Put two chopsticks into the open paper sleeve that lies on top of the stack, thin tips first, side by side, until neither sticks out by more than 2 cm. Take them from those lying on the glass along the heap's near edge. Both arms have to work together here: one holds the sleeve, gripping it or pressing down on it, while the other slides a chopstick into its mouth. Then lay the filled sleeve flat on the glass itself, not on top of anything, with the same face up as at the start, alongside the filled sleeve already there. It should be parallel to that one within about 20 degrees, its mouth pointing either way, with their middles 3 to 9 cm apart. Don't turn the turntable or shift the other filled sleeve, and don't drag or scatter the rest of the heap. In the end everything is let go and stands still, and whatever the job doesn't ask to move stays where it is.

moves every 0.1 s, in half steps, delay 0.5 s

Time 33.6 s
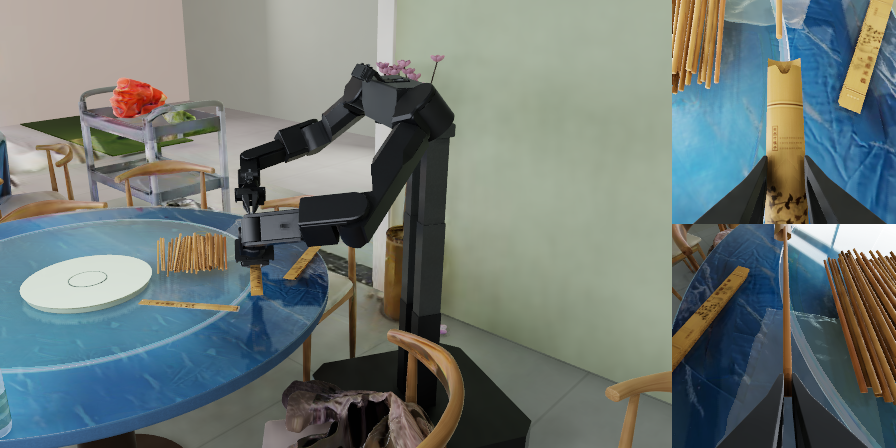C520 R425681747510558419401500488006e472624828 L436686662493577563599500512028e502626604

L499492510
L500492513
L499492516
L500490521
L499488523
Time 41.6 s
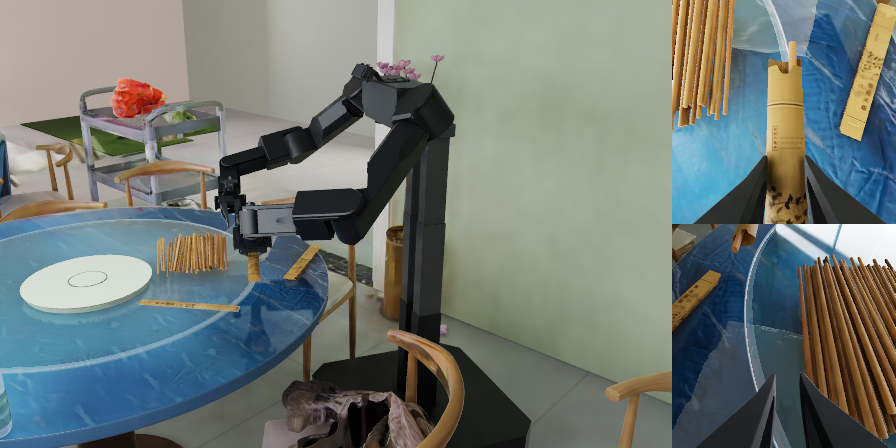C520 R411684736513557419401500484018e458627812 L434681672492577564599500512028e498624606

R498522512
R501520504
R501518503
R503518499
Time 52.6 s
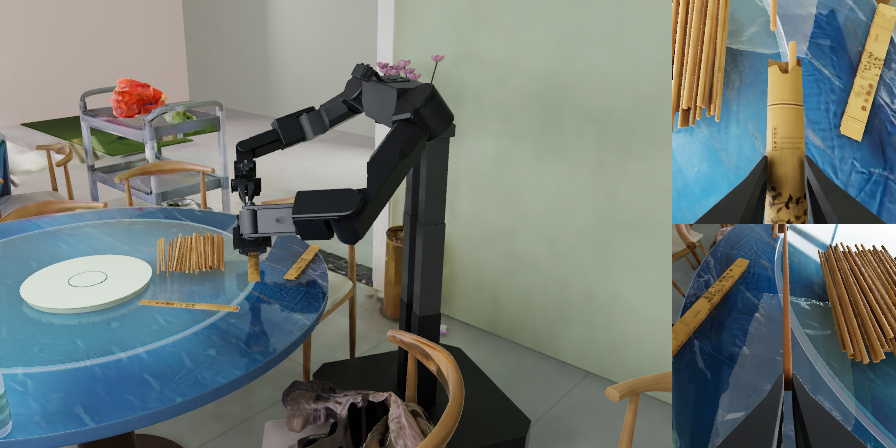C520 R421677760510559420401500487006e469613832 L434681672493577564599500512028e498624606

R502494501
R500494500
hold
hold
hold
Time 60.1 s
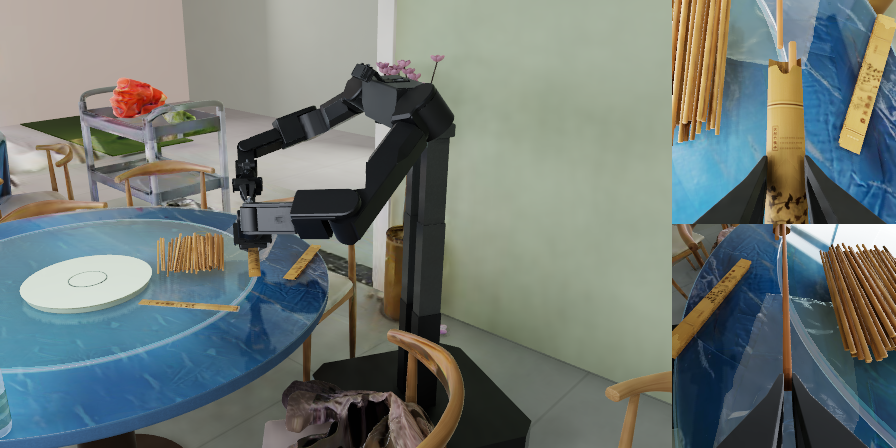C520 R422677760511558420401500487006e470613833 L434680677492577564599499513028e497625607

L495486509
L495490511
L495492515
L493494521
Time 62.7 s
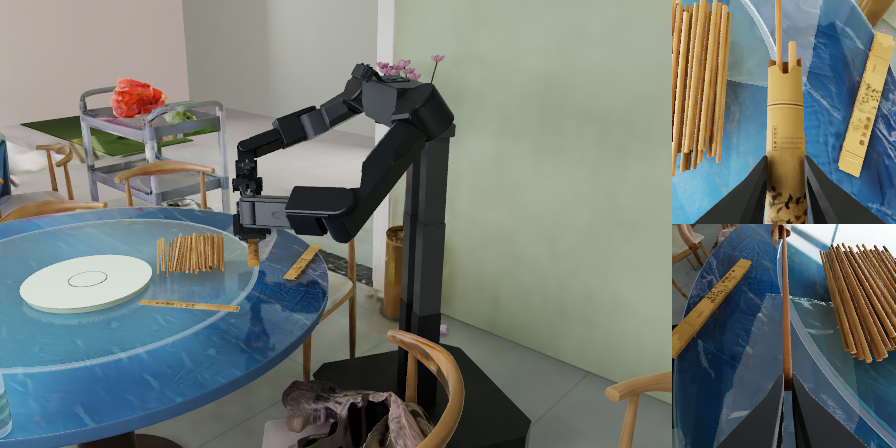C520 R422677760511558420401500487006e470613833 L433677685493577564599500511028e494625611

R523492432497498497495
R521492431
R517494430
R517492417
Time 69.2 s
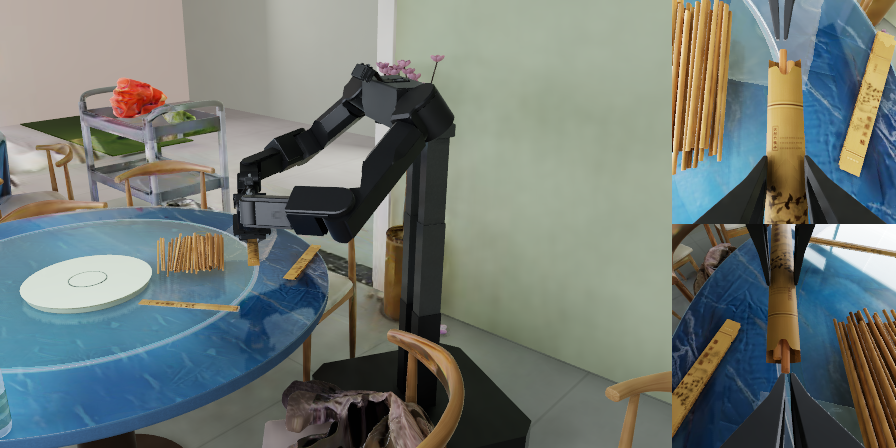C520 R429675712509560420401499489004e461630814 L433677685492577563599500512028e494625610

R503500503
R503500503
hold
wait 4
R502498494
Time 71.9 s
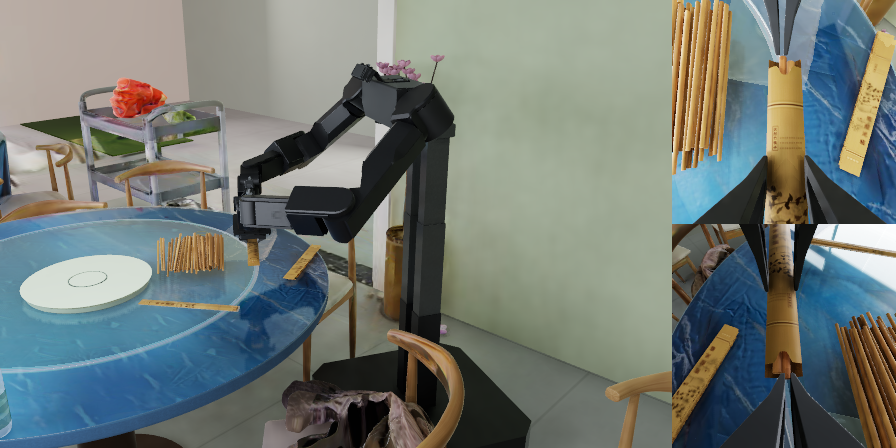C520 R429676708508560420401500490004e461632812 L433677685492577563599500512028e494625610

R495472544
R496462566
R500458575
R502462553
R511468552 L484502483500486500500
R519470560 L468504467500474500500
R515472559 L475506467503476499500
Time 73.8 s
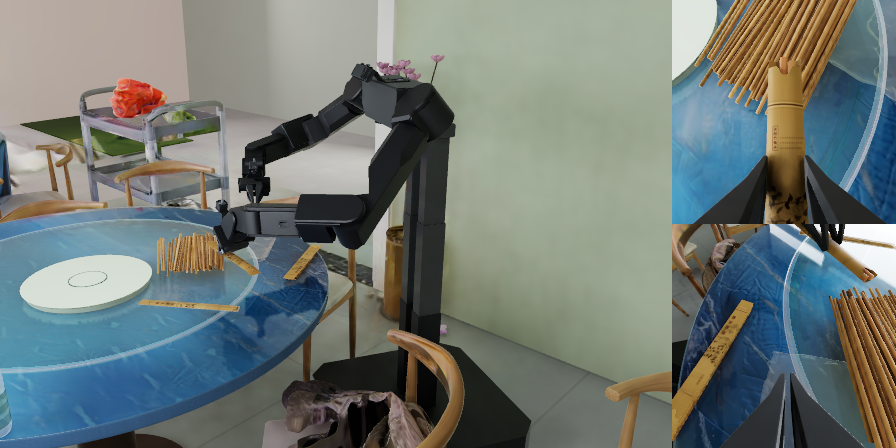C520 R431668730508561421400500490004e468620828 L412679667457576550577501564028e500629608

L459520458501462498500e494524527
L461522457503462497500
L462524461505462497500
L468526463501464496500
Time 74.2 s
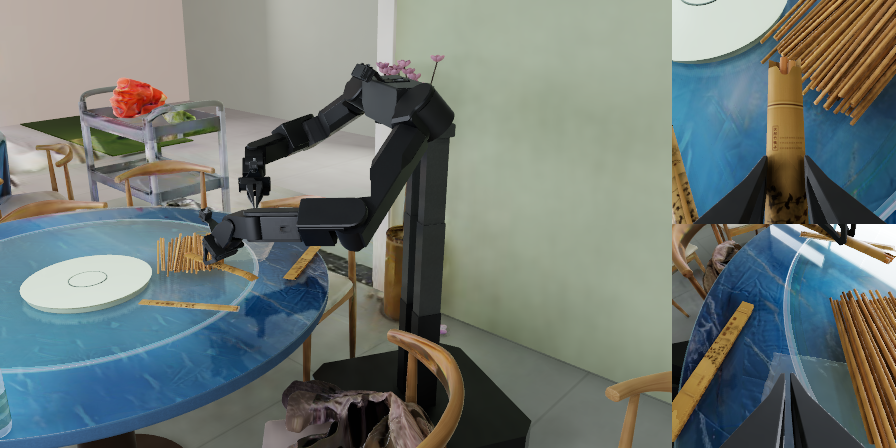C520 R431668730508560421400500490004e468620828 L403681655445575536556501583028e501632610

L480520475501478496500
L488524492501492498500
L490528493
L492534493501496498500
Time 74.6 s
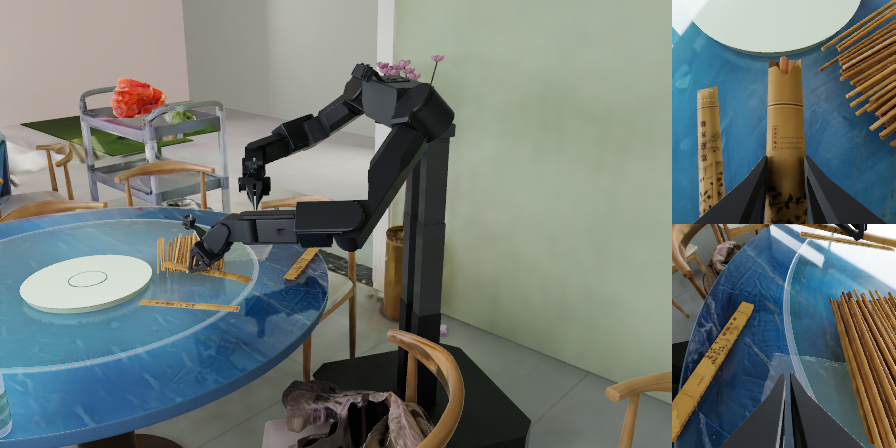C520 R431668730508560421400500490004e468620828 L394683646437575520532501595028e499634614

L491528495
L493520496499496497500
L491514495
L490510499
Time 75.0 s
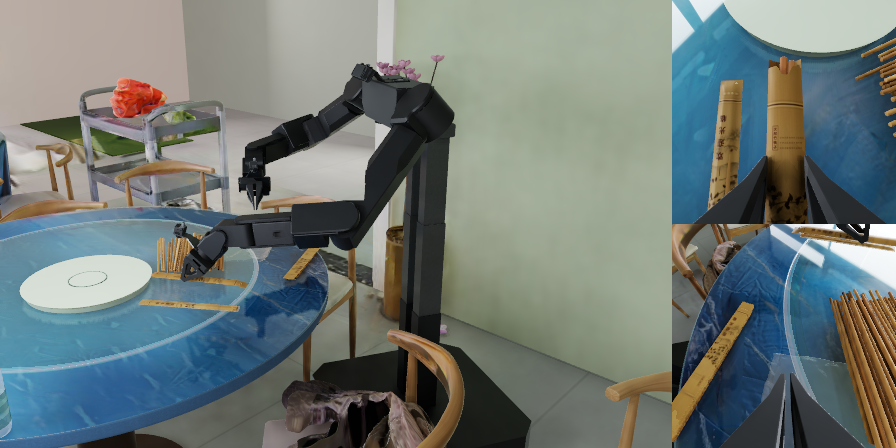C520 R431668730508560421400500490004e468620828 L391688643436575514522500598028e496636617

L490510497
L490510497
L490506497
L492500500
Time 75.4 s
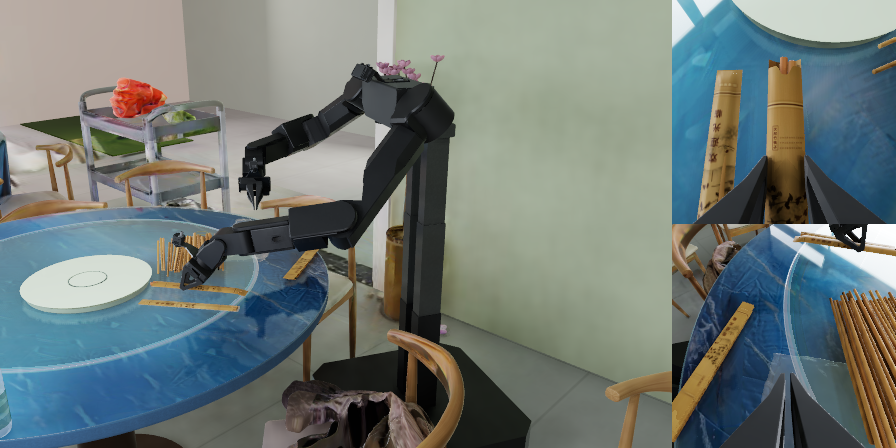C520 R431668730508560421400500490004e468620828 L390693642436575513520500598028e495636620

L493496502
L495494503
L495494503
L495494503
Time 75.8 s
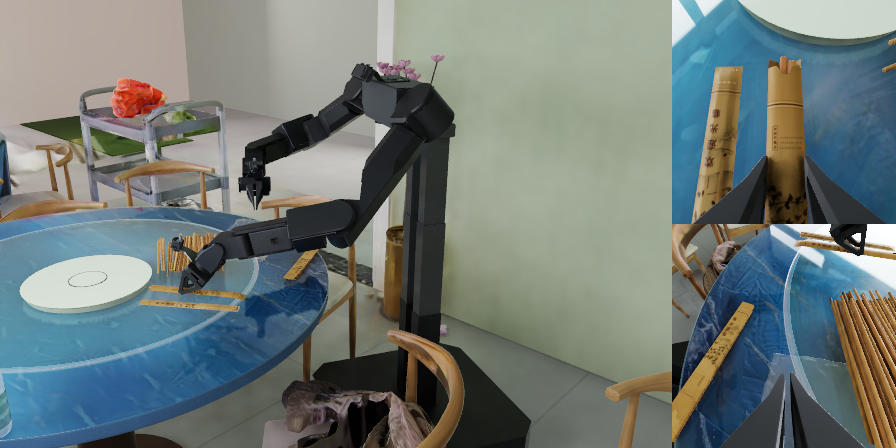C520 R431668730508560421400500490004e468620828 L390695641436576513519500598028e494636621

L496496501
hold
hold
hold
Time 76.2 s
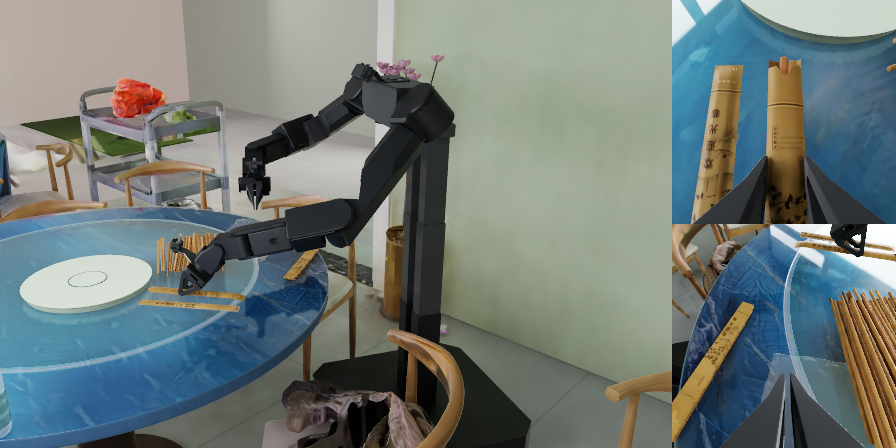C520 R431668730508560421400500490004e468620828 L389695642436576513519500598028e493636621

hold
L501504498
L501510498
L502510501
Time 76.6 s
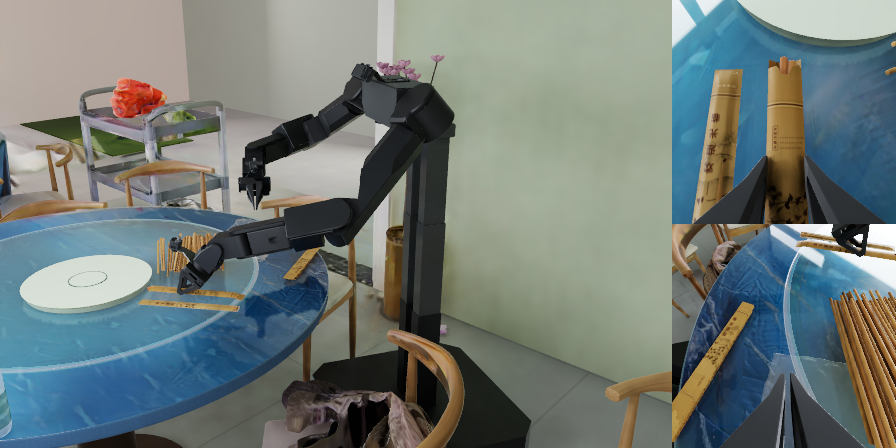C520 R431668730508560421400500490004e468620828 L389695642436576513519500598028e493635622

L501510503
L501508503
L501512503
L502512501
L500500500
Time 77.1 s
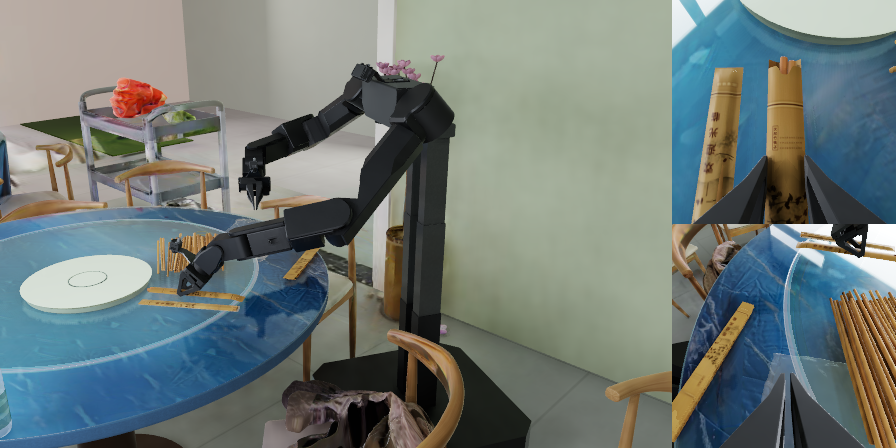C520 R431668730508560421400500490004e468620828 L389696641436576512520500598028e492636622

L500500500500500500500
hold
hold
L500500500500500500514
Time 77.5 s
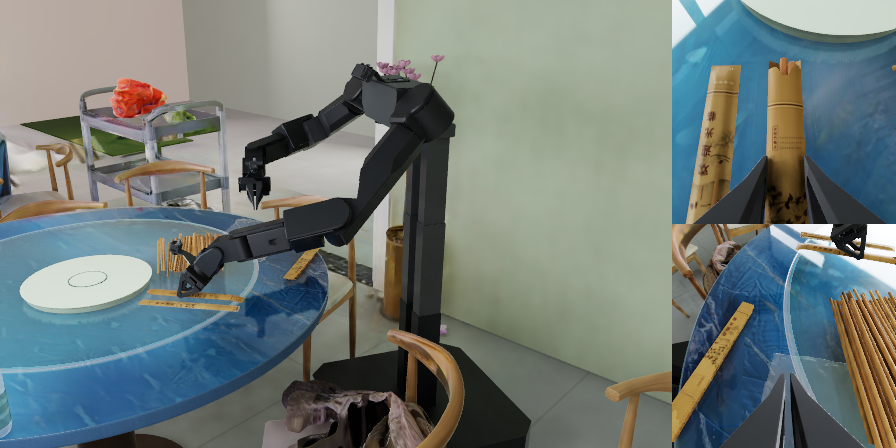C520 R431668730508560421400500490004e468620828 L388697642435575513520500598028e492636622

L500500500500500500513
L500500500500500500509
hold
hold
hold
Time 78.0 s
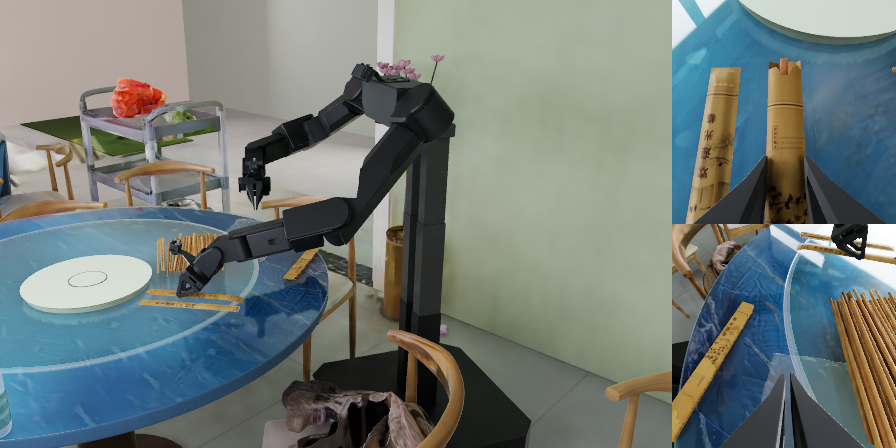C520 R431668730508560421400500490004e468620828 L388697642435575513520500598031e492635623

L502478501
L502456501
L508424502
L516404495
L531404489502500507500
L546416493502502507500
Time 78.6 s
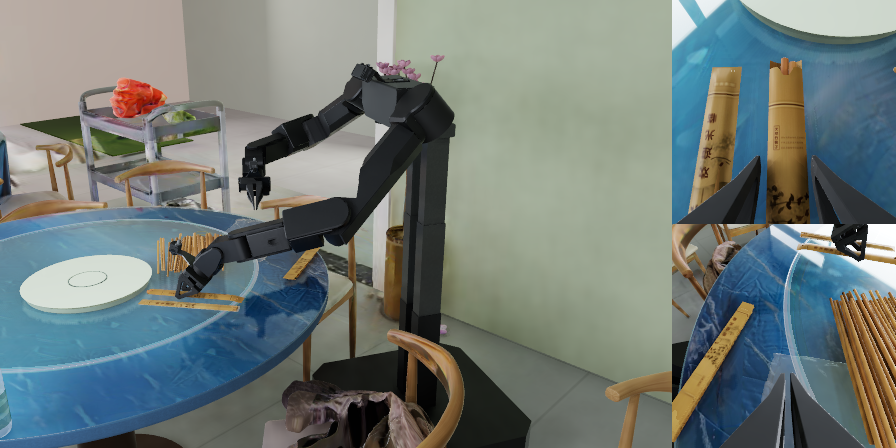C520 R431668730508560421400500490004e468620828 L388697642436576512520501598039e492635622

L539456504505504504500
L519482506
L508496502
L506498500
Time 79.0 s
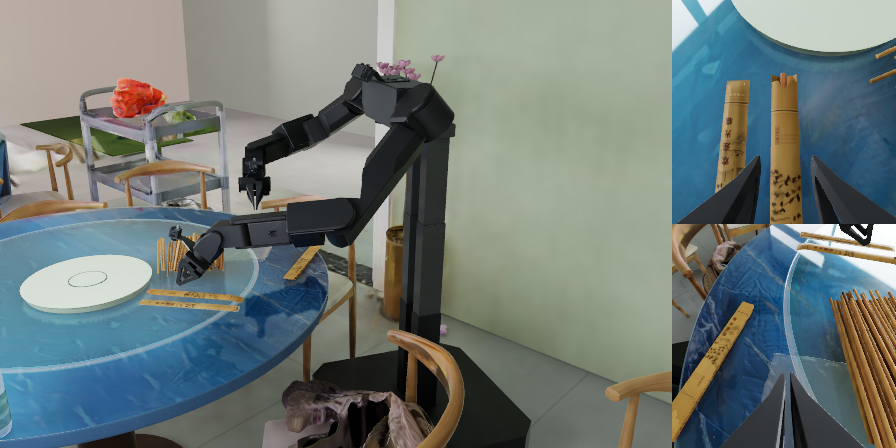C520 R431668730508560421400500490004e468620828 L390683640436576511519502598039e496634617

L506498500
L506498500
L506498502
L506500502
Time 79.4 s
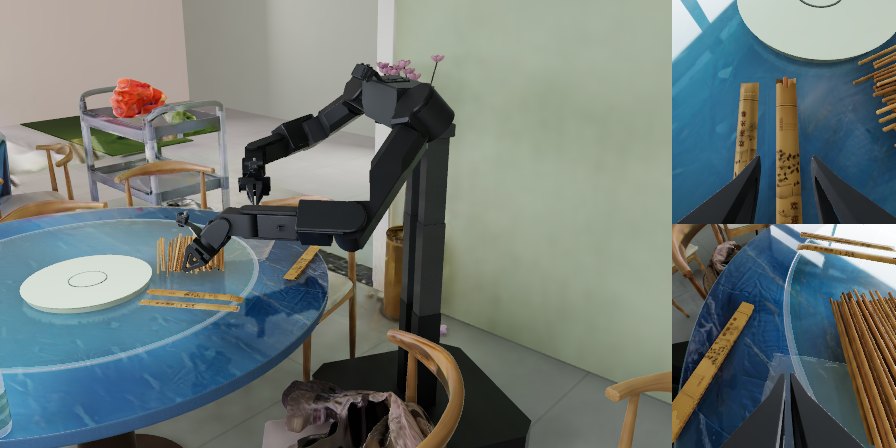C520 R431668730508560421400500490004e468620828 L394677640435575512520502598039e500635612

hold
L503498497
L501498496
L501498496
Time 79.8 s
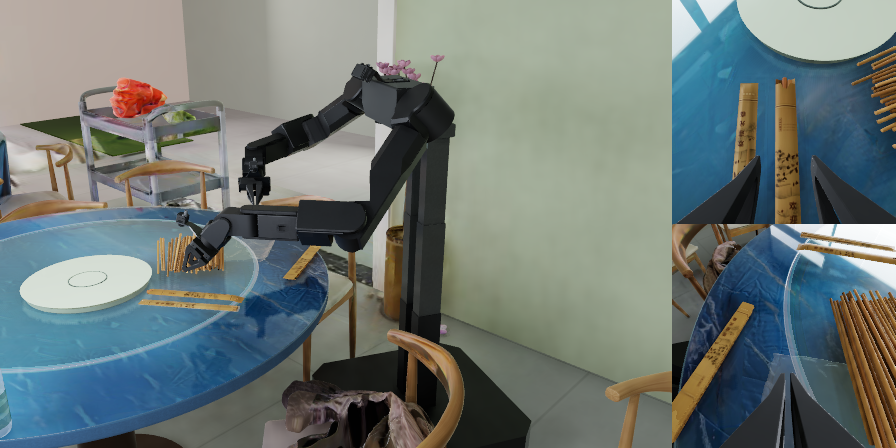C520 R431668730508560421400500490004e468620828 L395677641435575513520501598039e501635612

hold
hold
hold
hold
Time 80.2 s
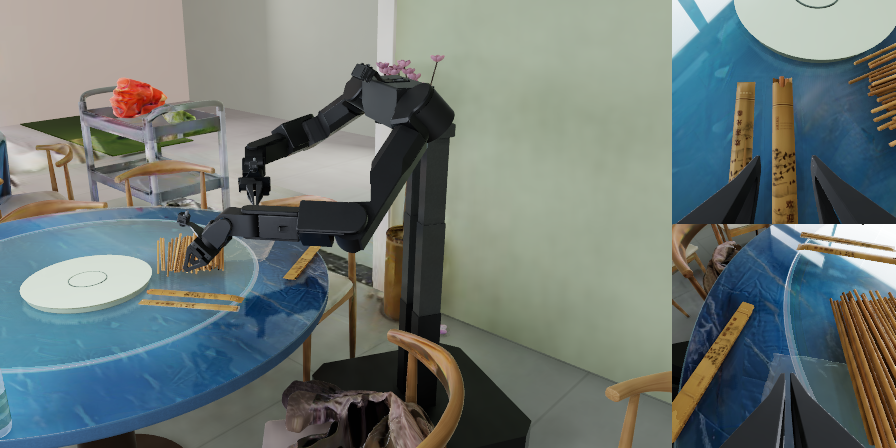C520 R431668730508560421400500490004e468620828 L395677641435575513521501598039e501635612

hold
hold
hold
hold
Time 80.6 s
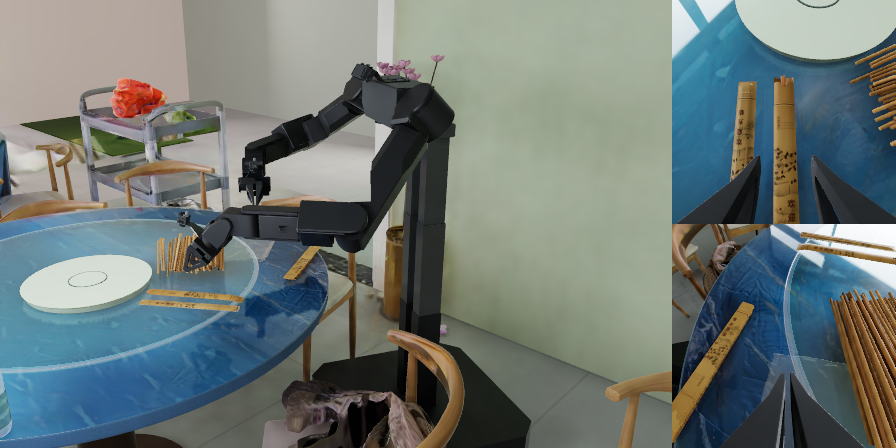C520 R431668730508560421400500490004e468620828 L395677640435575513520501598039e501635612

hold
hold
hold
hold
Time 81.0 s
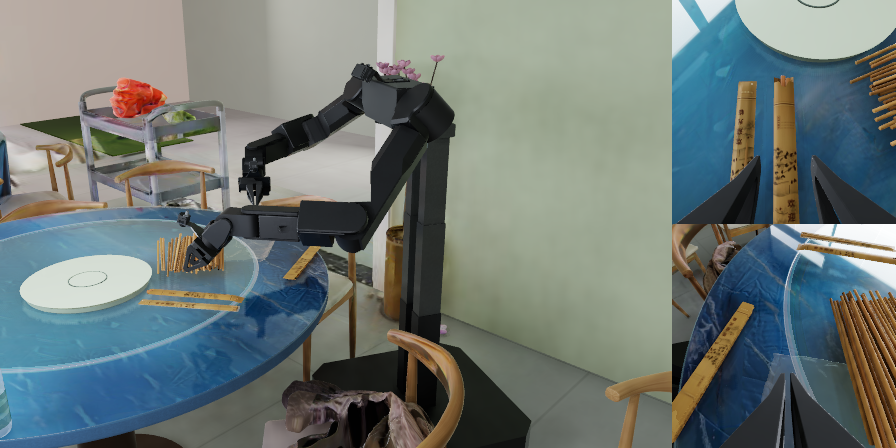C520 R431668730508560421400500490004e468620828 L395677640435575513520501598039e501635612

done
